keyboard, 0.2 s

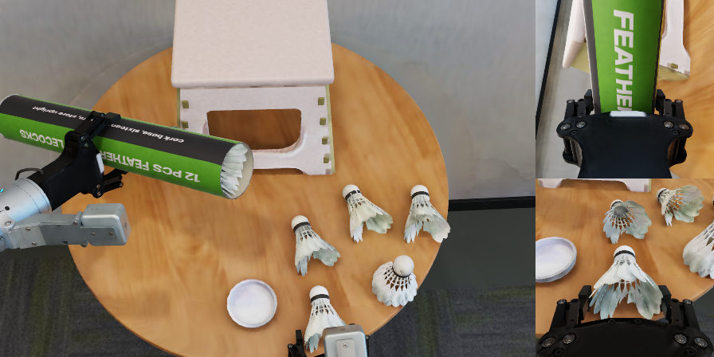R 74 836 235, -9 51 86, 99 -1 11, 64. L -205 708 456, 53 36 77, 10 87 -48, 67. Camera 859, 0 87 50, 100 1 0

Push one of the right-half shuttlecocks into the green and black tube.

R> f1 w1 x17 L> x42
